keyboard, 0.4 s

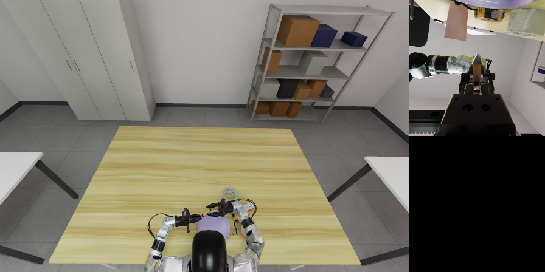R 43 934 365, -97 -17 -20, 23 -17 -96, 39. L -6 980 346, 97 8 22, -23 17 96, 8. Camera 1144, 1 71 71, 100 -2 0

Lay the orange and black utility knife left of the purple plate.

R> d41 f13 w15 k1 e3 l3 L> a9 f9 w4 k1 q3 j3 x8
